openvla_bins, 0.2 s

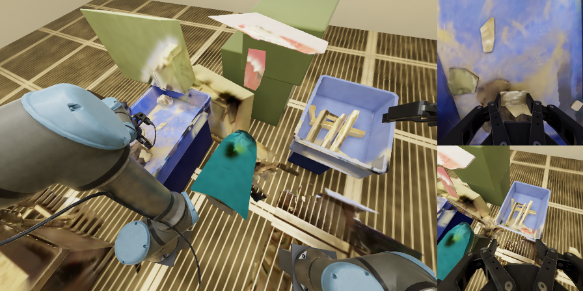R 441 -59 369, 16 0 99, 98 12 -16, 87. L -403 -5 875, 9 48 87, 79 50 -35, 59. Camera 767, -9 -49 -87

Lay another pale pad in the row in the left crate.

128 128 128 128 128 128 255 154 102 144 125 120 113 56
